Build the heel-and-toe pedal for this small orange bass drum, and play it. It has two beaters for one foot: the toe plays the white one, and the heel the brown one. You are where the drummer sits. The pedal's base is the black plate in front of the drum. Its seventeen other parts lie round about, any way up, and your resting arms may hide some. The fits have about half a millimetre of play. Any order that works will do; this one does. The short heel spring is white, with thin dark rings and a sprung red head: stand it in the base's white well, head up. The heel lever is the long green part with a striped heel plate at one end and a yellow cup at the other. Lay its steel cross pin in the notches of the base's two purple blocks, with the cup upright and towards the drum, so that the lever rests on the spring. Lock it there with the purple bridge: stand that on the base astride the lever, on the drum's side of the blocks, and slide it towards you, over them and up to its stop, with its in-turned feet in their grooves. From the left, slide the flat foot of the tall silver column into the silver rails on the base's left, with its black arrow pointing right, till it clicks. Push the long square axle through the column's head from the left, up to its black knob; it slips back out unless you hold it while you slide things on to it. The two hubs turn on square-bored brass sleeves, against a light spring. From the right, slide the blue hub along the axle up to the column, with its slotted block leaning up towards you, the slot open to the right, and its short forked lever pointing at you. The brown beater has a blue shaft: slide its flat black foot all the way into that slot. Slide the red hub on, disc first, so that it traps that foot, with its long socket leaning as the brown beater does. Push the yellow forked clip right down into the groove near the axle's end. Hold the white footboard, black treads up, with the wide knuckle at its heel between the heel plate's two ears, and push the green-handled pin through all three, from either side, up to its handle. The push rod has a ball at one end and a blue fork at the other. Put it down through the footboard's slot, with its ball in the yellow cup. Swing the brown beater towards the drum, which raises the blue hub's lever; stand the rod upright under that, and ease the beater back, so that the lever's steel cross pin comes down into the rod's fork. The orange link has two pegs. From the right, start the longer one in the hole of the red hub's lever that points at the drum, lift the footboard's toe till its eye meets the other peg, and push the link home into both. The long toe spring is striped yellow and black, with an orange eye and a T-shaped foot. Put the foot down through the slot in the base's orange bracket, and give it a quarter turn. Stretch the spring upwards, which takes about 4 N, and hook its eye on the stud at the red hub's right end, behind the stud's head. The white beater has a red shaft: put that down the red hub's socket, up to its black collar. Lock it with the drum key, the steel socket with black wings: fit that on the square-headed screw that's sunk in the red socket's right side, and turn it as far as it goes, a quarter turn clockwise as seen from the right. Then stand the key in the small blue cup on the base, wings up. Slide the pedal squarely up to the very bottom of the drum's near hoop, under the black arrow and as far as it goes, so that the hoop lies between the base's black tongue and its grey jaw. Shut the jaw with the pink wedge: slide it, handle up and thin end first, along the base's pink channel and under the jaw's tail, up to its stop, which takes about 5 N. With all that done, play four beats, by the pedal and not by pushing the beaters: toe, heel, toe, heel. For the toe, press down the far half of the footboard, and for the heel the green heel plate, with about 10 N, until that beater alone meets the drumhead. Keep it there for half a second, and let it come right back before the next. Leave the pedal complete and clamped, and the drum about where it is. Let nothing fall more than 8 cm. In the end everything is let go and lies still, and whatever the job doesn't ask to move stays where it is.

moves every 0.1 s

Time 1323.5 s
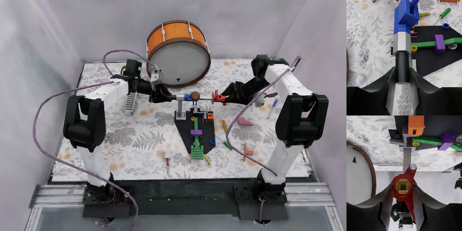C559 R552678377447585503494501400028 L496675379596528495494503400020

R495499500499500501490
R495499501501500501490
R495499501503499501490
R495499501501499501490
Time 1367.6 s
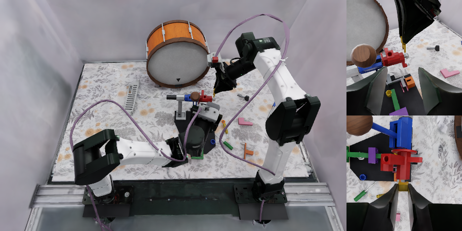C559 R539661377428569500503502600013 L532654353538495592592507462049

L501486496502497491500
L500486496502498492500
L500487495501499493500
L501489495501499494500
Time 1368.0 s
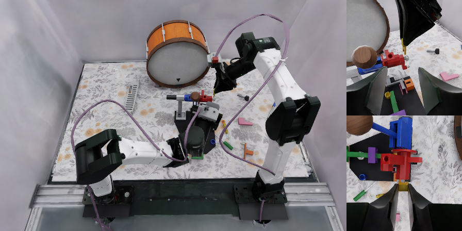C559 R539661377428569500502502600013 L532653353537494593593505464049

L501490495501499494500
L501491495501499495500
L500493497501500496500
L499496499
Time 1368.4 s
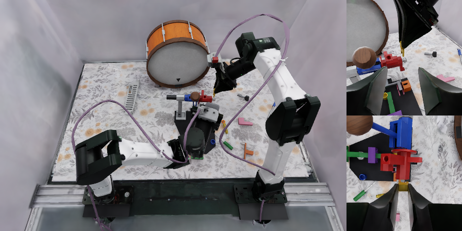C559 R539661377428569500502502600013 L532651352536491593593501464049

L499498500
hold
hold
hold
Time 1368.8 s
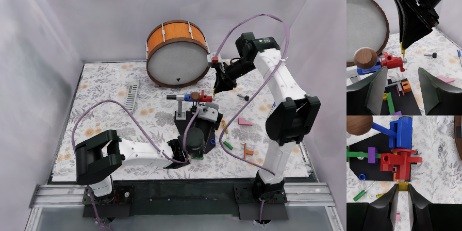C559 R539661377428569500502502600013 L532651352535491593594500465049

hold
R500503500500502499490
R500505498
R499506498500503500490
R499501499502503500490
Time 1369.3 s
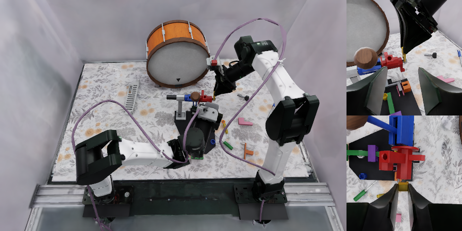C559 R540665376429570499503504600013 L532651352535491593594500465049

R498498499503503501490
R498498499
R498498500
R498498500
